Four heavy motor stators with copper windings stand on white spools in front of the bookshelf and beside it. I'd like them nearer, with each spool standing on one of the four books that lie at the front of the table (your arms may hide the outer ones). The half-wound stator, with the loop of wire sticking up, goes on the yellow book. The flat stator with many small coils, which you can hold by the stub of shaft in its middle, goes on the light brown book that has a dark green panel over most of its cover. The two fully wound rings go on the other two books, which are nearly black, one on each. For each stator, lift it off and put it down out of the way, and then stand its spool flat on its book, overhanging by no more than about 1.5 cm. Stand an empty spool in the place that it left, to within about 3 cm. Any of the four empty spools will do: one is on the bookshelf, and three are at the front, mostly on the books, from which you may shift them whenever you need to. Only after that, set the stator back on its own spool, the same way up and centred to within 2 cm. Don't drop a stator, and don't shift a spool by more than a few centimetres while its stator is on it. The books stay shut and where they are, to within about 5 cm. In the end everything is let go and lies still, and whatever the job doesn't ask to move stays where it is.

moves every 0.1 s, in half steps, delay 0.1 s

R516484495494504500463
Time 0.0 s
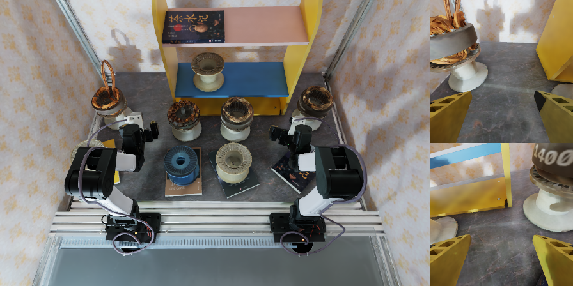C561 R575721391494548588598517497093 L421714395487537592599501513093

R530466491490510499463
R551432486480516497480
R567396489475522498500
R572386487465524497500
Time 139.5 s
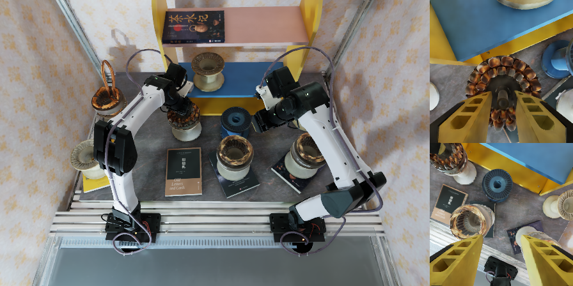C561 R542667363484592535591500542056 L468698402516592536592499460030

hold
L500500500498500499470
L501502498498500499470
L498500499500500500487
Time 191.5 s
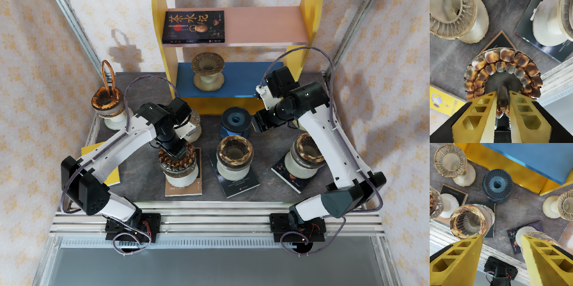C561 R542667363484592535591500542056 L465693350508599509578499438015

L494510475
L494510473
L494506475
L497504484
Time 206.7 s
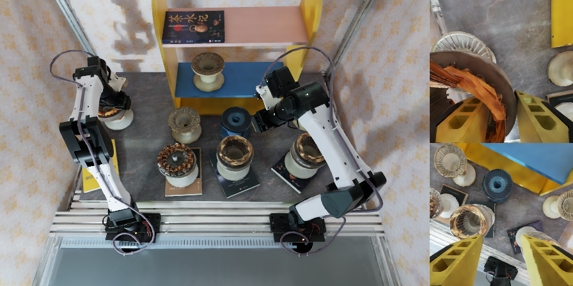C561 R542667363484592535591500542056 L408698401508596525599495488033

L543482430501448504490
L528482442502452507490
L531490439500450506490
L529498438500446506490
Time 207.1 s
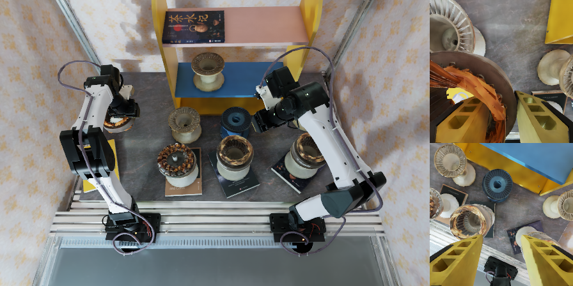C561 R542667363484592535591500542056 L417698393506597525600493504033

L519504443499450510490
L522516436495448509490
L524526436494446511490
L516528440494450511490
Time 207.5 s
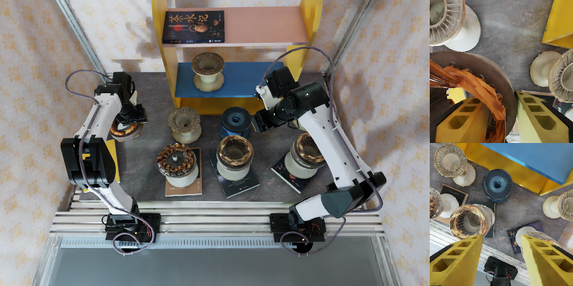C561 R542667363484592535591500542056 L425701386502597526597492522033

L514538435492448512490
L509548436492448512490
L500548439492450516490
L493558439490450516490
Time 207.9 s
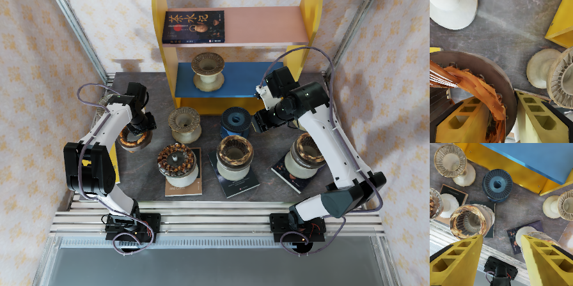C561 R542667363484592535591500542056 L433708380499597525592491538033

L485560444490452518490
L477556450490456518490
L469552454489462520490
L465548459487470521490
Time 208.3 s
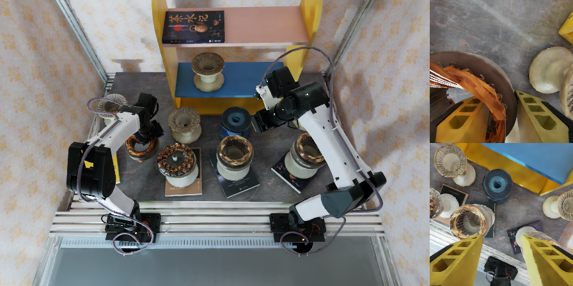C561 R542667363484592535591500542056 L436716377497597525585489552033

L463546460487474521490
L461542459484478522490
L462544456482482523490
L463546454478486522490
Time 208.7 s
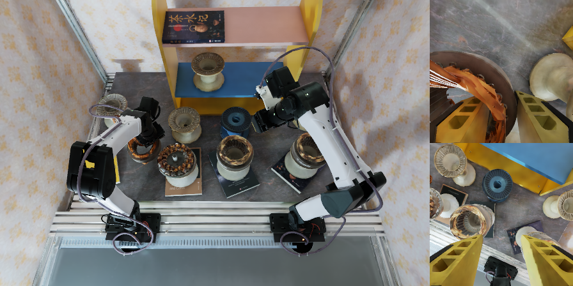C561 R542667363484592535591500542056 L436718378496596528581486557033

L464548452478488522490
L462550451475490523490
L462554449475490523490
L462552449473490523490
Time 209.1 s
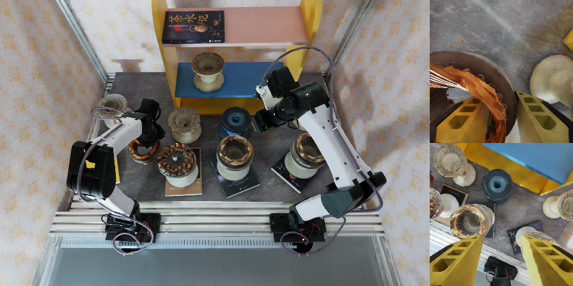C561 R542667363484592535591500542056 L436720378496595530580485558033

L462548449473490523490
L462544449473490523490
L464544450473490523490
L462544449473490523490
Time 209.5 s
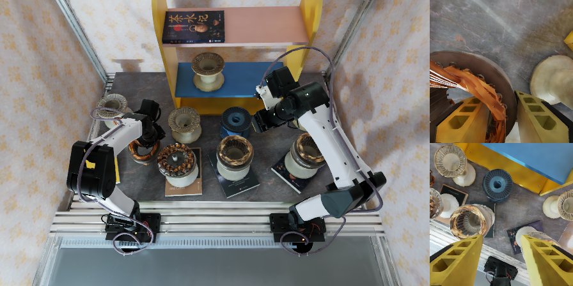C561 R542667363484592535591500542056 L436720378496595530580485558033

L463544447473490525490
L465542448473492523490
L469530454476494519490
L476516460480496514490
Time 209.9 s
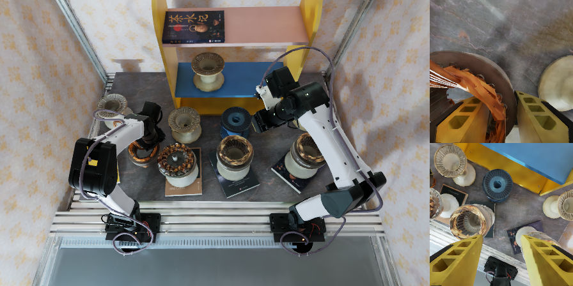C561 R542667363484592535591500542056 L434725376490596525579492561033

L479506468485498512490
L484504471487500508490
L491502478490500505490
L494502479490500503490
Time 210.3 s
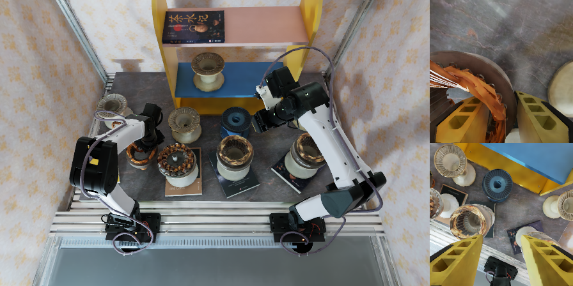C561 R542667363484592535591500542056 L432725374486597522578497562033

L496502486493502502490
L499500491
hold
hold
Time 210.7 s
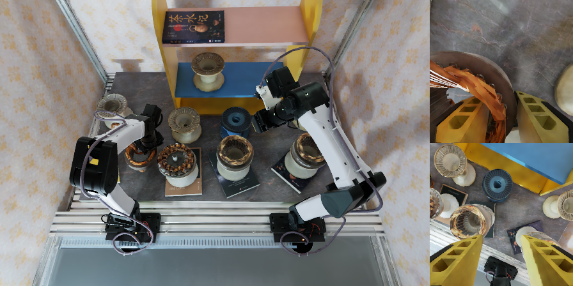C561 R542667363484592535591500542056 L432726372486597519578499562033

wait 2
L500514500
L500528500
L500526500
L499524502
L502514507502500501522
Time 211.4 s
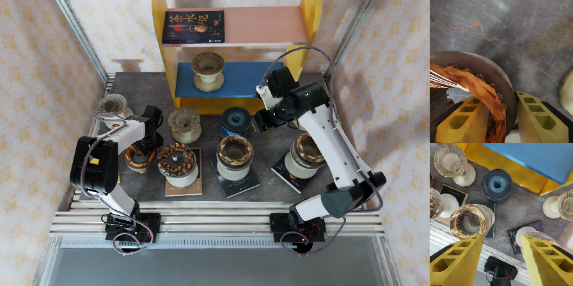C561 R542667363484592535591500542056 L432728371485597517578501562033

L503510510503500499522
L503508510504500499520
L516516501499502489500
L520520496496502486500
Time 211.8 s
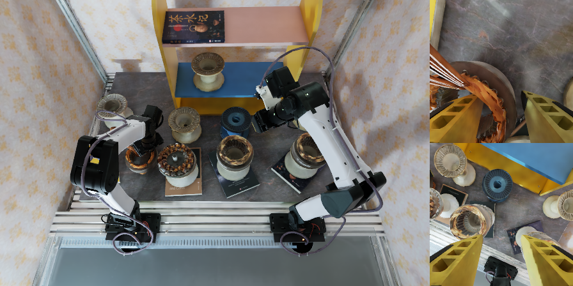C561 R542667363484592535591500542056 L429726372479596520578504562054

L521520494496502486500
L522496491496502486500
L522470486494500487500
L524436479495500490500
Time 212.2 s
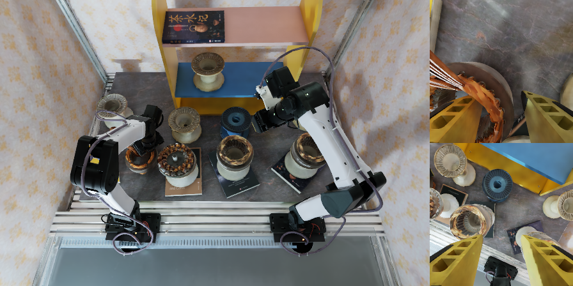C561 R542667363484592535591500542056 L430726373481596521579502562054

L528404474497500490500
L528392467501500496500
L524396462506498502500
L504424470498496506500
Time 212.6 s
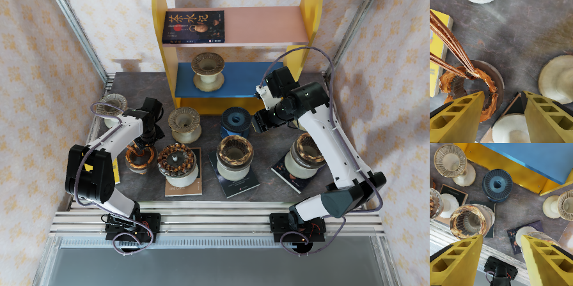C561 R542667363484592535591500542056 L435710373484594529581496558054

L484442486494494506500
L461454516487496506500
L450462536486502504500
L443476542482506504500
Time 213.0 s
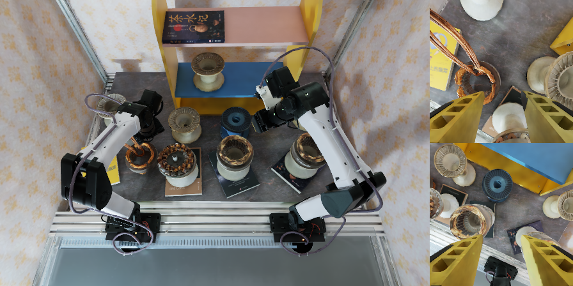C561 R542667363484592535591500542056 L433699377482593532581495559054

L448490541478514503500
L454494543475522498500
L455492550476528496500
L470498532479524495500
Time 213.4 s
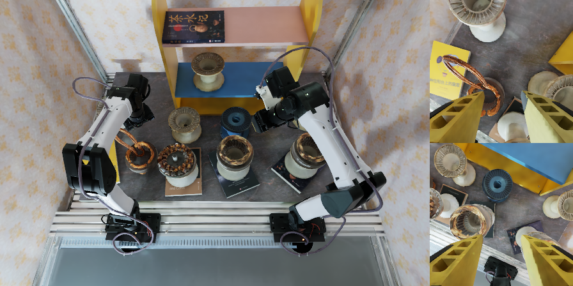C561 R542667363484592535591500542056 L423694387481594529584500554054

L473504531477528492500
L469506534478532490500
L457502551479534488500
L469508536480528489500
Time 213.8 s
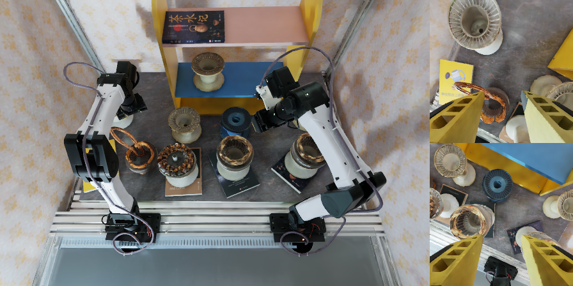C561 R542667363484592535591500542056 L416691396484595528590502544054

L472516533480530489500
L470524532479532488500
L457524547481534487500
L466528533481526487500
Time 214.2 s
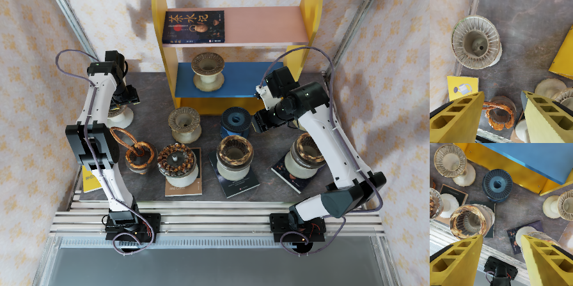C561 R542667363484592535591500542056 L409690405488596527595504531054

L468542525481526487500
L476550521481526487500
L473554529484526486500
L472554526486522487500
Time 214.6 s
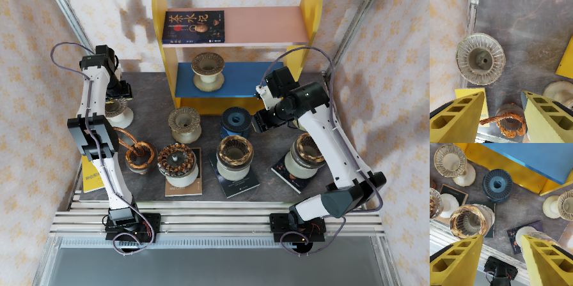C561 R542667363484592535591500542056 L403693412491596525598504520054

L483544511487516487500
L494542504488514485500
L501542504490512486500
L499544508490510486500
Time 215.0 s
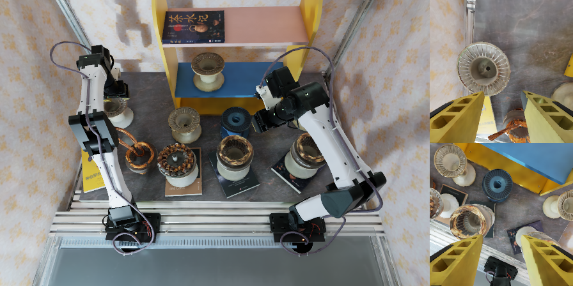C561 R542667363484592535591500542056 L399696415493597524599504513054

L497548508490508486500
L496546507490506486500
L496542505492506487500
L496540507492504487500
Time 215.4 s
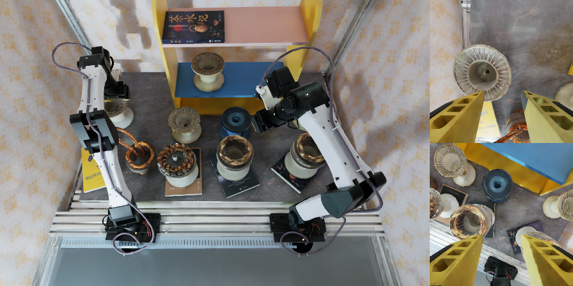C561 R542667363484592535591500542056 L398699416494597522599504509054

L497540508492504487500
L500538506494504487500
L503536499492502487500
L503532497492502487500
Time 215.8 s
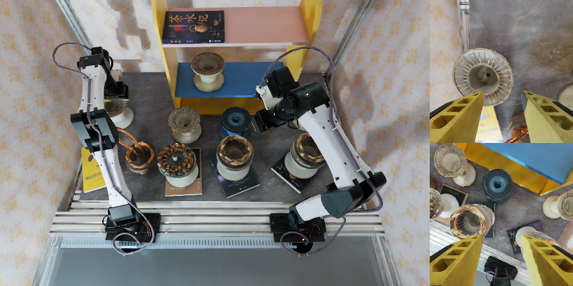C561 R542667363484592535591500542056 L398701418494597522600504507054

L503530497492500487500
L503532497492500487500
L503530497492498487500
L501528496493498489500
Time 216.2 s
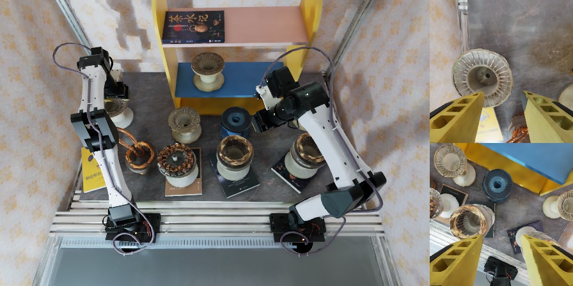C561 R542667363484592535591500542056 L397702418497598522600502507054

L503516497494500492500
L506504496
L506498496
L503498497
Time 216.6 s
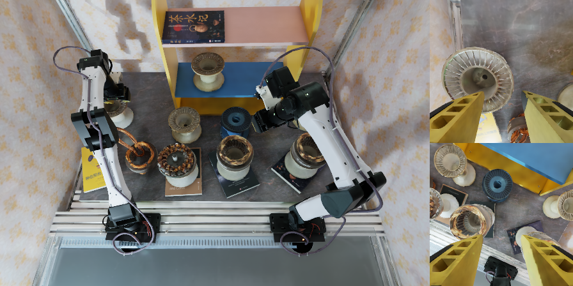C561 R542667363484592535591500542056 L398705418500598520600498507054

hold
hold
hold
hold
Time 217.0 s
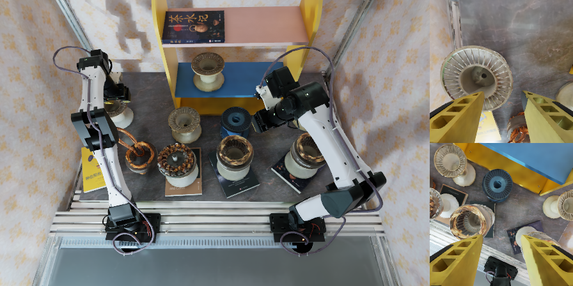C561 R542667363484592535591500542056 L398704417501598519600498507054

hold
L498516506
L496532511
L497550516
L497568516
L496576518
L497574522
L497552522
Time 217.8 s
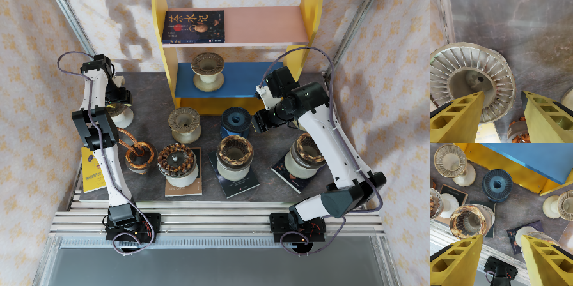C561 R542667363484592535591500542056 L398713418501599516600498507054

L498532518506500502500
L497520514506500502500
L499516510
L500514506504500501460
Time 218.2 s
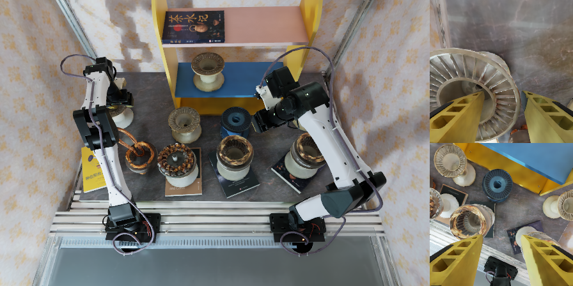C561 R542667363484592535591500542056 L397715420501598518600498507054

L501514504502500501460
L501508504502498501464
L504510501500500500464
L504510499500500500464
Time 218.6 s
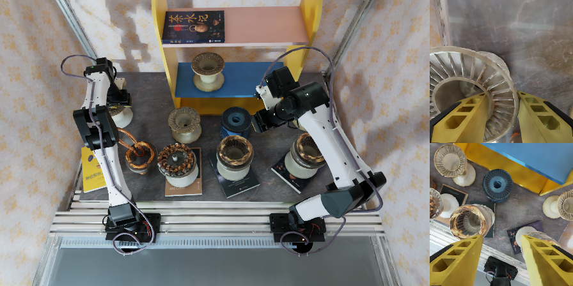C561 R542667363484592535591500542056 L397716420500598519600499507037

L504488499
L503466499
L503450499
L504432499
